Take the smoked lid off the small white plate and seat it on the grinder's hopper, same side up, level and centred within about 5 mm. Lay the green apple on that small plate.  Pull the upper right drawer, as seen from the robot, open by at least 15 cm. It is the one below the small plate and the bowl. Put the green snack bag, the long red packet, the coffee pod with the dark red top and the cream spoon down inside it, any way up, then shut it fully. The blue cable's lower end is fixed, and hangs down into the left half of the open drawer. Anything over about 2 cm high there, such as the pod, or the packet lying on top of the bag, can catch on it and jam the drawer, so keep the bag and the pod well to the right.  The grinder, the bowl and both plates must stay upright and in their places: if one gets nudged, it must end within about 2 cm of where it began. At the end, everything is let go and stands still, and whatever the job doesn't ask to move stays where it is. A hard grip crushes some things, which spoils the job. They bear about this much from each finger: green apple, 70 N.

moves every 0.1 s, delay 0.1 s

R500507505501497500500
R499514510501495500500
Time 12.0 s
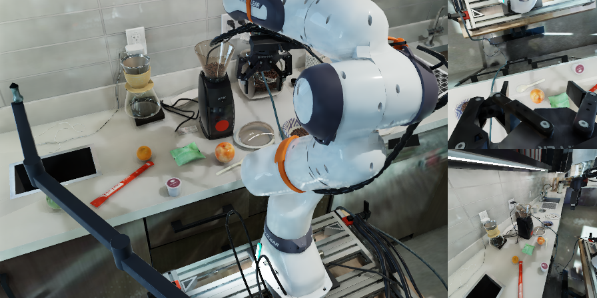C539 R527652494500599486402497481088e554584388

R499533524503487500484
R499549536504481500484
R499563545505476500475
R499570549505473500484
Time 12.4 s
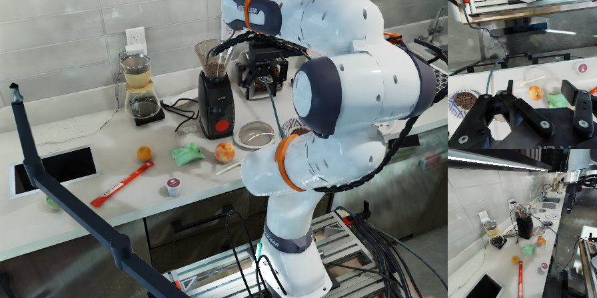C539 R526663502500600491406497467072e554581393

R499572551505472499474
R499572552505471499480
R498571553505471499476
R498571554505471499486
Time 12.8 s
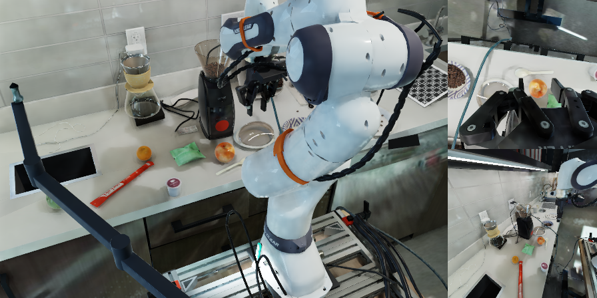C539 R525684516501600498418500443045e551576409

R498571555506471499474
R499572555506470499482
R499569553505472498480
R499565551505474498488
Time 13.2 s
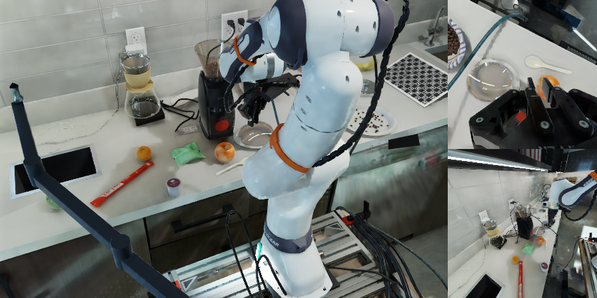C539 R525705530500600505438504422019e545574430

R497555547504478499483
R497546543504481500493
R497533535503486500492
R498522527502490500500
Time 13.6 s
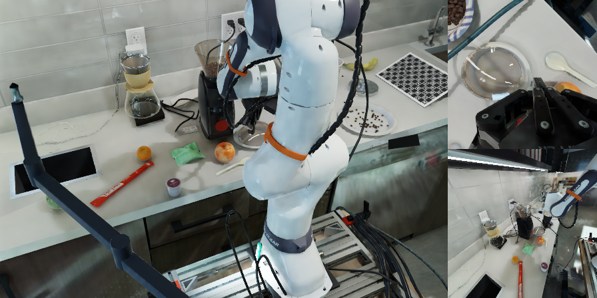C539 R524720540499600508455507411002e537576448

R497511519502494500500
R496504514502497500500
R496500510
R495499508
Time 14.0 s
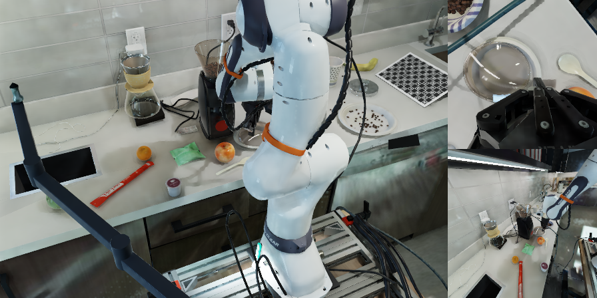C539 R525723544500600509458508409000e534579454

R496499507
R496499507
R497500506
R498500504
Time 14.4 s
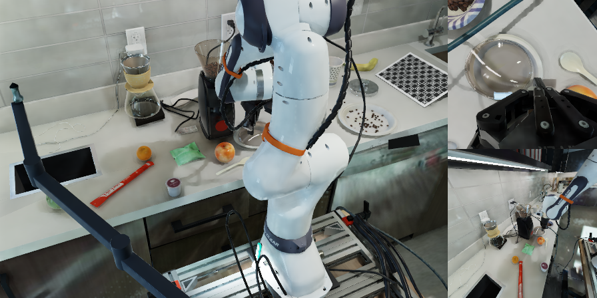C539 R524722545499599510459509409000e534579454

R499501502
hold
hold
hold
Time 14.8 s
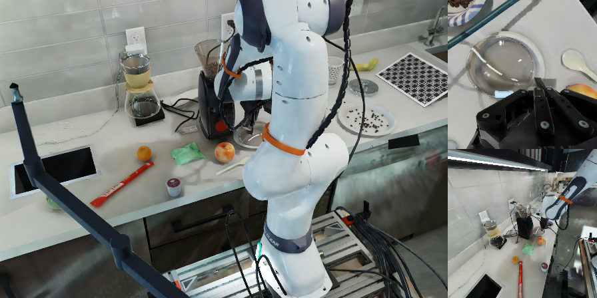C539 R523723545499599510459509409000e533579455

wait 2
R499509501499504501500
R498518503498508501500
R497530505498512501500
R495540508497516501500
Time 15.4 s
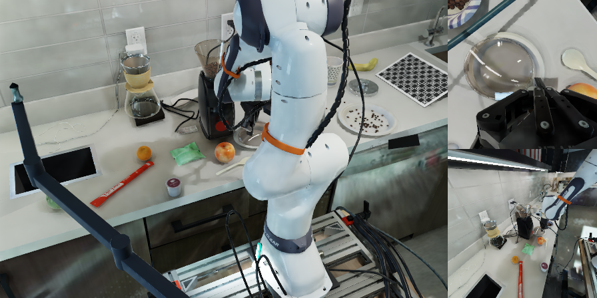C539 R523726545498600509454507411000e532581458

R495537508498514500500
R496531507498512500500
R497521506499508500500
R498514504499506500500
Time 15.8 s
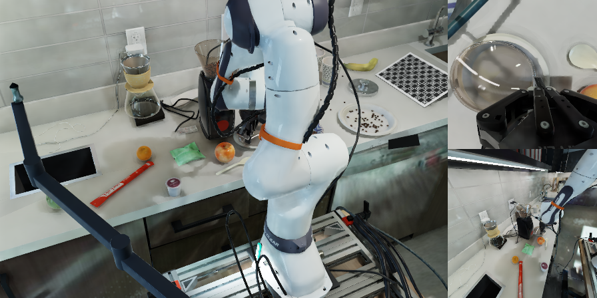C539 R522736547499600507445506417000e528585465

R499508503500504500500
R500507502500503501500
R501506502500503501500
R503506503
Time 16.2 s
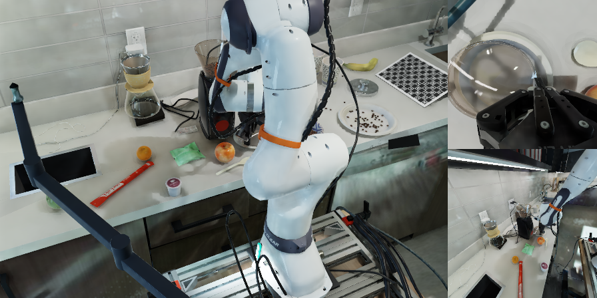C539 R522737548499600508444506418000e527586467

R504505504
R506505505
R506505505499501500514
R507505505499501500509
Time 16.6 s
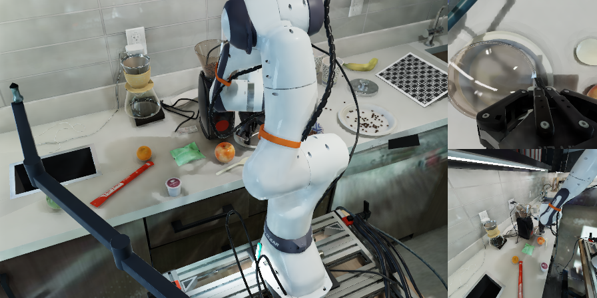C539 R522737549499600508443506418003e527586468

R507506505499501500514
R507506503498501500506
R506506503498500500513
R505505502498500500508
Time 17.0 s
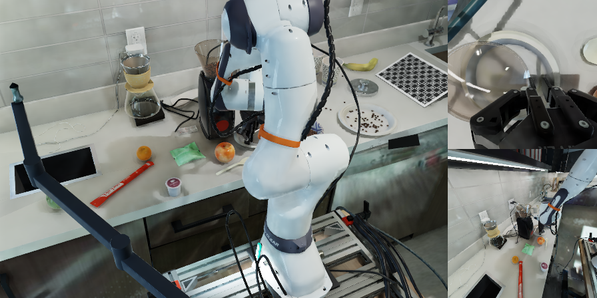C539 R524737551499600509442507419023e527587469

R505503502501500498512
R504501501503500496507
R505498501507501494507
R504496499509501492500
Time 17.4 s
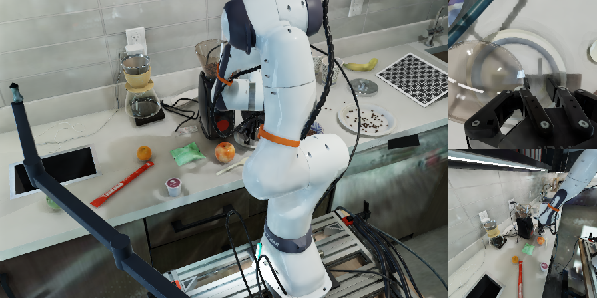C539 R525737553502599513443512419034e525587469

R504495496511501491500
R503494495511501491500
R504493496513500489500
R506492497515499487500
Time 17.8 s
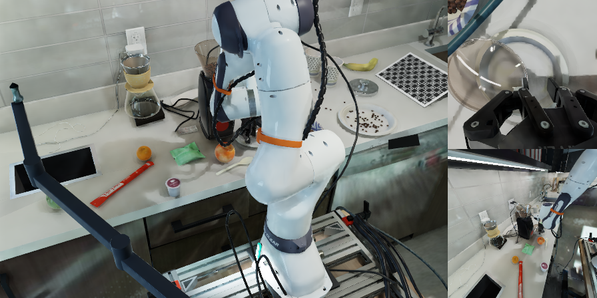C539 R525735554510597524445526421035e518588466

R507493498518498486506
R507494498519497485506
R508497498518497484509
R510498499517497485505
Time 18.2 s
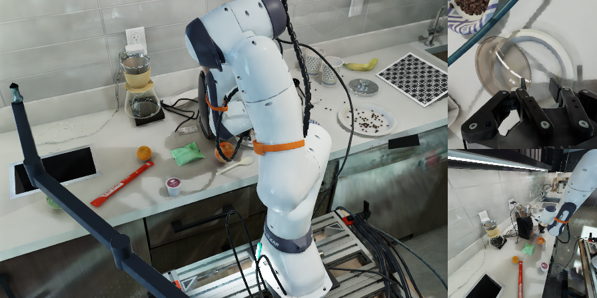C539 R526731555522588542453547425043e503592460

R511499500513499488508
R512500500510500491505
R512501499506502494506
R510501498503503497500
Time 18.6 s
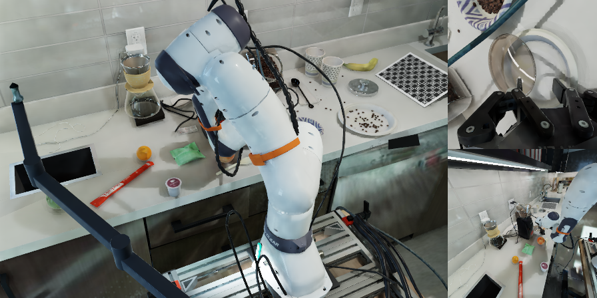C539 R527731556530579553462561430052e488600455

R508501496502503499500
R506501495501503501500
R505502494500503501500
R504503494
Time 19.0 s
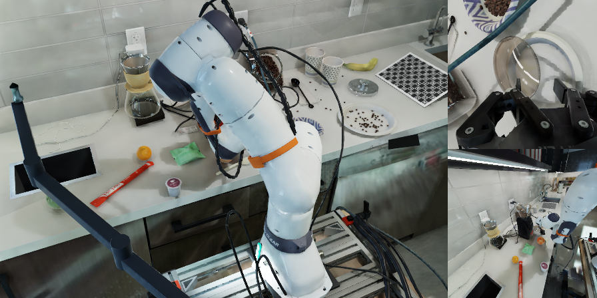C539 R528730557531578554462562431054e486602455

R503503494
R501502496
R500502497
hold
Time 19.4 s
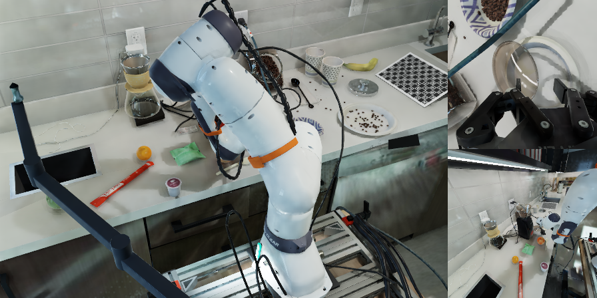C539 R529731555531579553460562432054e486602455

hold
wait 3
R502500506503499499500
R504501511505499497500
R507502517508500495500
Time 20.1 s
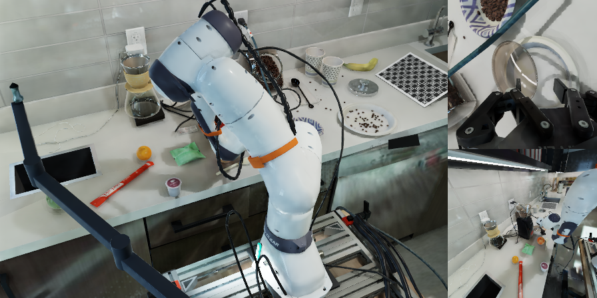C539 R529731556531578554461563433054e485604455

R509503522510500494500
R508505521509500494500
R506507519507500496500
R504510515504500497500
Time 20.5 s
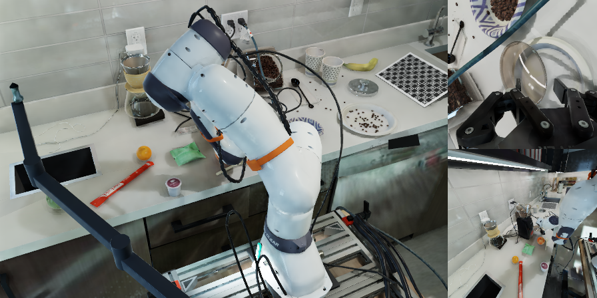C539 R532732560535572560465569437054e480611456

R502511513503501499500
R503511512502501500493
R503511512502501500493
R503508511502501501492
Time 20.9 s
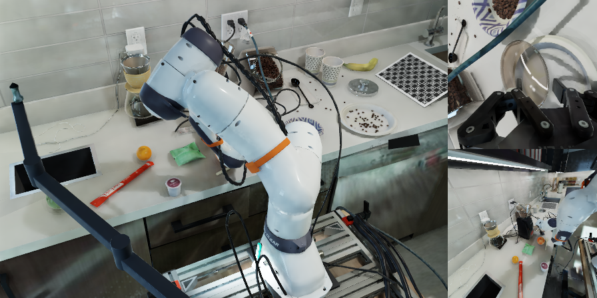C539 R532734561536571560466570437047e477615457

R503506509
R502505507
R501504506
R501504506
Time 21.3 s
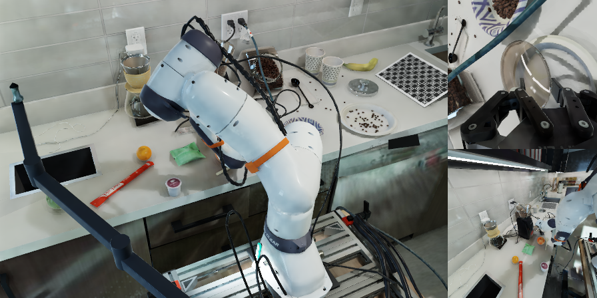C539 R532734562536571561466570438043e477616458

R501504506
R501504505
R501504503
R500504501
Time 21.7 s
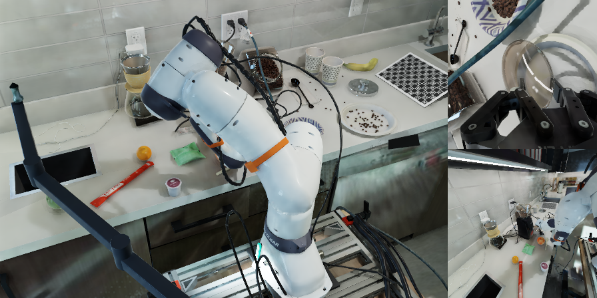C539 R533734564535570562464571440043e478616459

R500504500
R500504499
R500504498
R500504498
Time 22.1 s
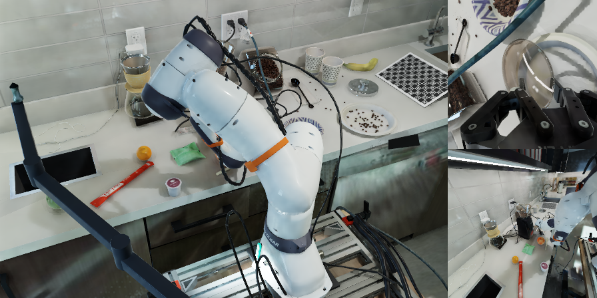C539 R533734564535570562464571440043e478616460

R500504498
R500504498
R500504498
R500504498
R500504498
R500504498
R500504498
R500504498
R500504498
R500504498
R500504498499500499460
R500504498499500499460
R500503498499500499460
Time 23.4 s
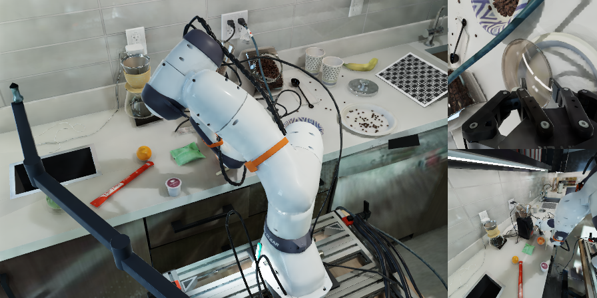C539 R533734565535570562464572440036e478617460

R500505496498500499464
R500506495497500499465
R500506494497500499466
R500506494497500499467
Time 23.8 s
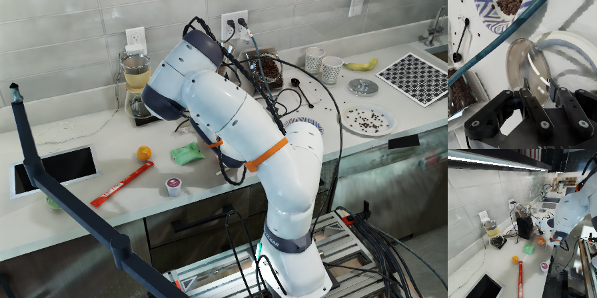C539 R533734565535569563465572440033e477618460

R500507493497500499467
R500507493497500499490
R500507493497500500490
R500507493497500500490
R500507493497500500490
R499504493500500498490
R498500493503500496490
R497494493508501493490
R496488493512501491490
R496483493515500489490
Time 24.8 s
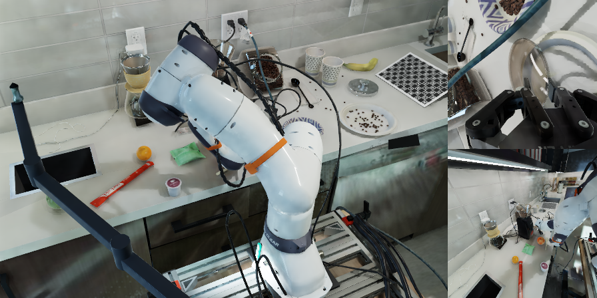C539 R533733565538565566467576444029e473623456

R497478494517500489471
R498473495519500489473
R499469496520500489476
R498467496519500490478
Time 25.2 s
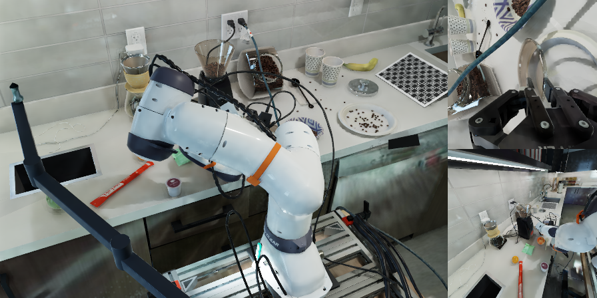C539 R532729564544548576477588458017e463641442

R497466495517500491481
R495465491513501494484
R492463487509501497486
R489462484506501499488
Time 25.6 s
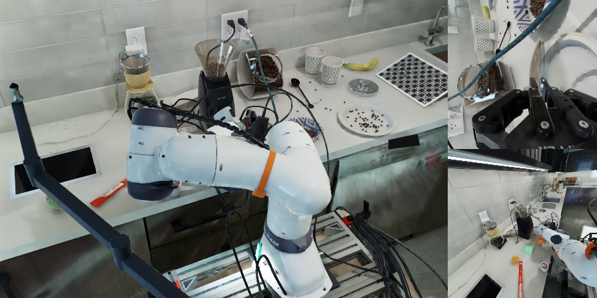C539 R531724563546536581484593467010e460652430

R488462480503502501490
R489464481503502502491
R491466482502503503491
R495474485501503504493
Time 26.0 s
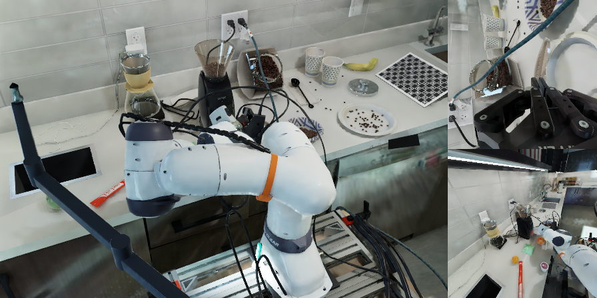C539 R528718560546533582487594469000e460654422

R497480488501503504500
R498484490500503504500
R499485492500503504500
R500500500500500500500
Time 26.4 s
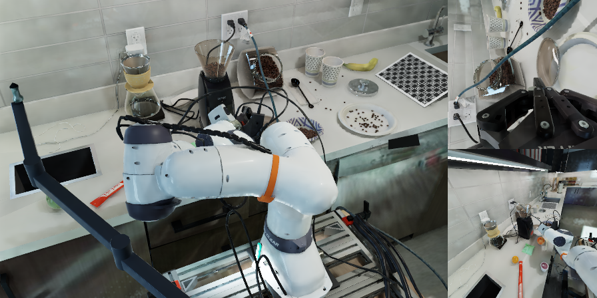C539 R528716558546533582487594470000e460653419

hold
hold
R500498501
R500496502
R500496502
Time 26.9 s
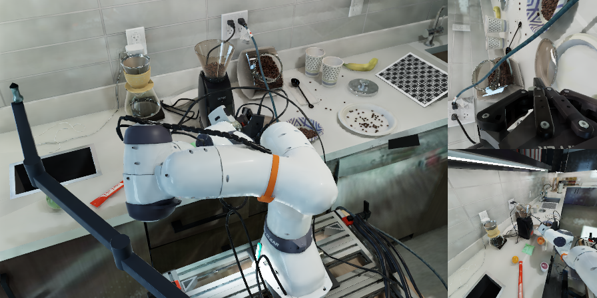C539 R528717558546533582488594469000e460653420

R499497501e500500500
R500499500e500500500
R500500500500500500500e500500500
Re500500500
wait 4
R502506503496500502514
R505512507492499505507
R508521512487498509517
R509527516482498514509
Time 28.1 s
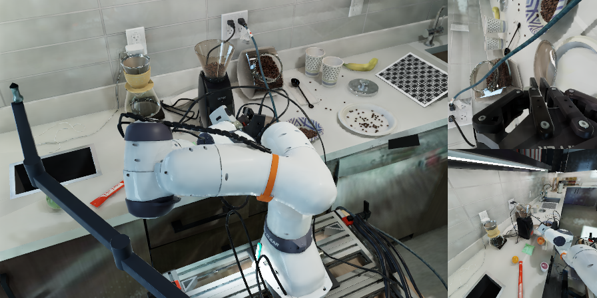C539 R531721560545538580487592463015e462647430

R509529518479499517521
R505527519479499518512
R498518516483498516515
R492511511487497514507
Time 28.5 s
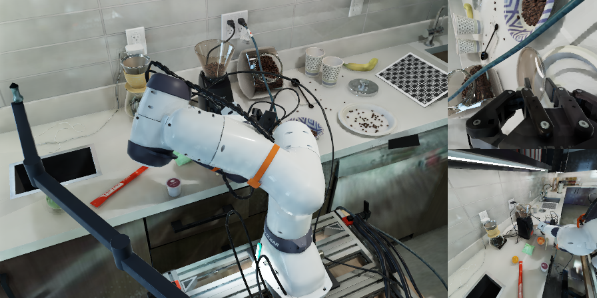C539 R537729565542556572477583449031e466634449

R486506504491497510505
R483504498494497507500
R483503495496497504500
R485503495497497503500
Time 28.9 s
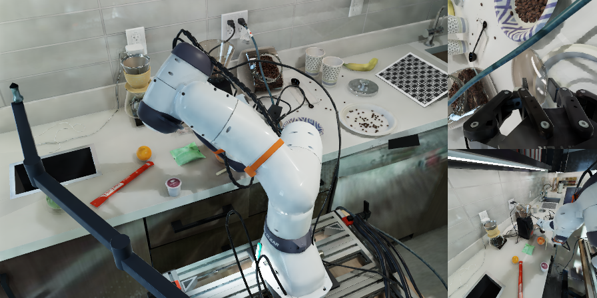C539 R537730567537562569471578445036e473624459

R489503495497497502500
R490502496497497501500
R492500496498498501500
R496499497
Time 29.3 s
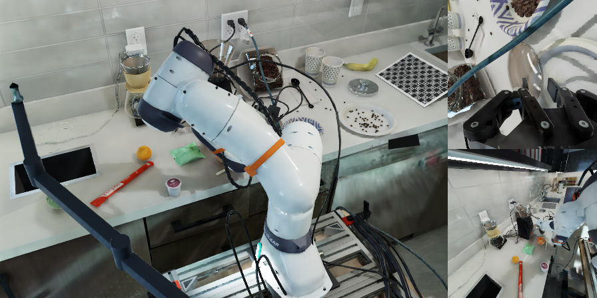C539 R534731567535563569472577443036e474623458

R499500497
R501500497
R502501498
R502501499
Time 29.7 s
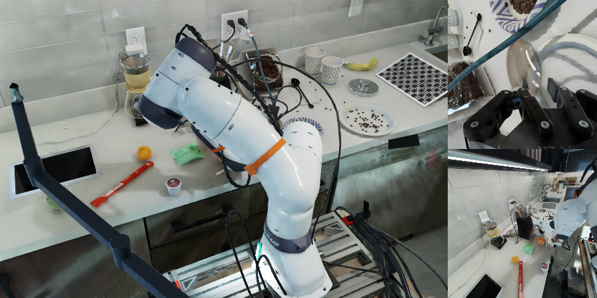C539 R534731566534564569471577443036e474621458

hold
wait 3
R501502504502500499500
R502503506505500498500
R503504509508500496494
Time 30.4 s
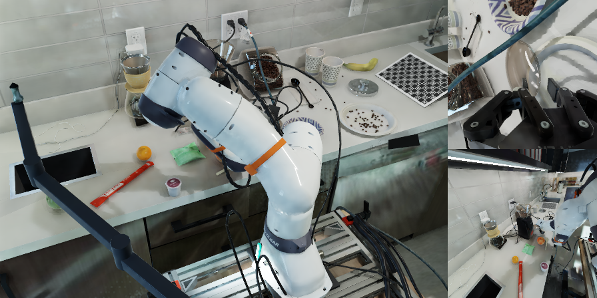C539 R534731565535564568471576442036e474622458

R504504512511500495494
R505504514511500494500
R504504515510500495500
R503503516509500496500
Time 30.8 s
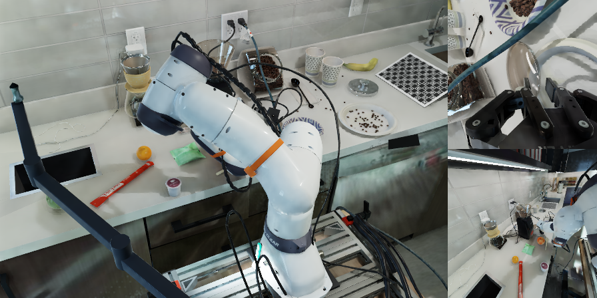C539 R536733567537560571474580446030e472628459

R502502516508500498500e486538495
R501502515507500499500
R502501515506500499500
R502501515505500499500
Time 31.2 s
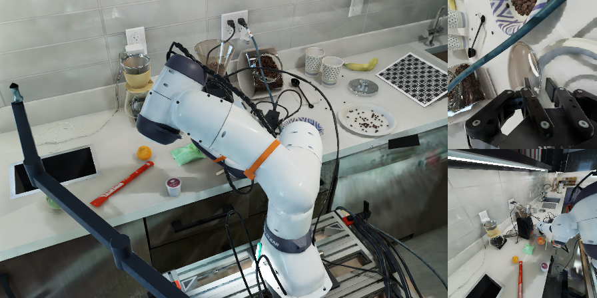C539 R536734569537558573475582448030e470633459

R503503514504500499500
R503503512504500499500
R502502510504500499500
R501502509504500499500
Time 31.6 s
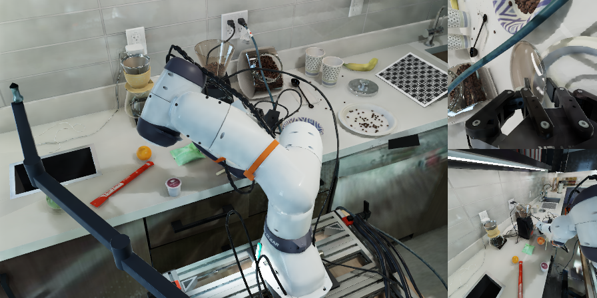C539 R537735571538557573475582449030e470635460

R500501508503500500500
R500501507503500500500
R500501507503500500500
R500501506
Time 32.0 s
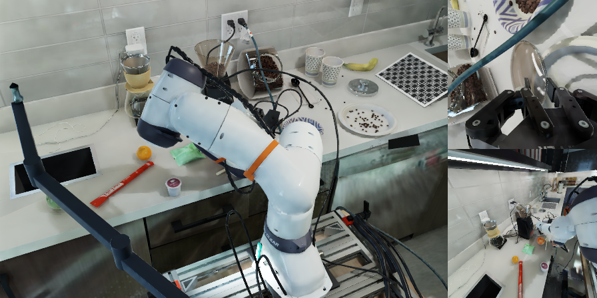C539 R537735571538556574475583450030e470636460

R500501505
R500502502
hold
R499502498
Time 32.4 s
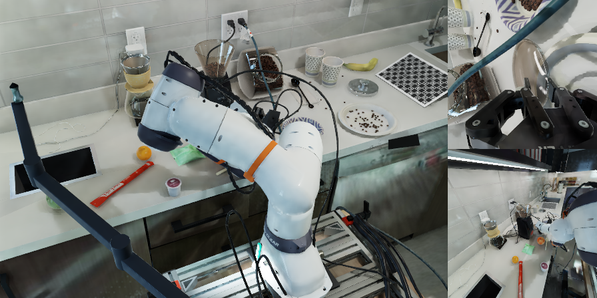C539 R537735573538554575475584452030e469639460

R499502498
R499501497
R499501497
R499501497
R499501497
R499501497
R499501497
R499501497499500500470
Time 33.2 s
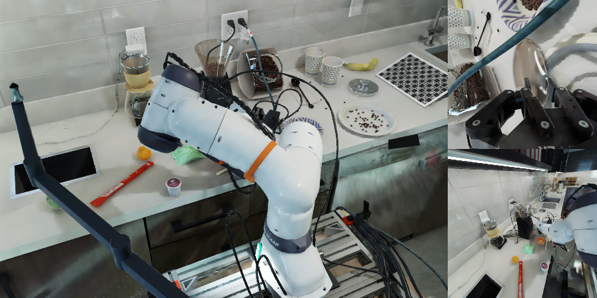C539 R537735573538554575476584452030e469640460

R499501497499500500470
R500501498500500500473
R500501498500501500473
R501501498500501500473
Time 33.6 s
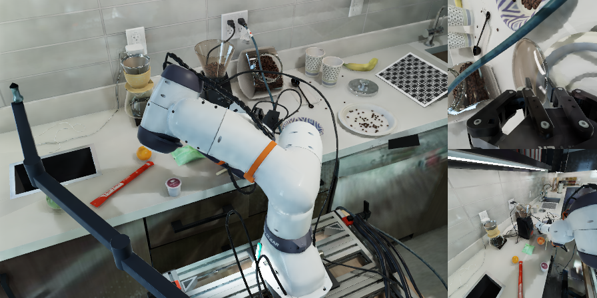C539 R536735573537554575476584451026e468640459

R501501498
R501501499
R501501499
R502501499
R501496500502501499490
R501491500504501498490
R501485501506502497490
R501480502508502496490
R501476504510502495490
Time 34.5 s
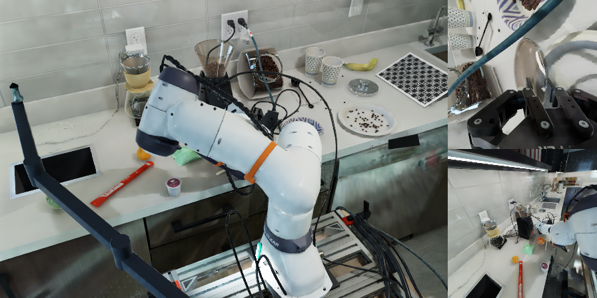C539 R536732572540551576476586455022e466642455

R500473505511502494476
R500472506511502493479
R500471506512502493481
R500472506511502494483
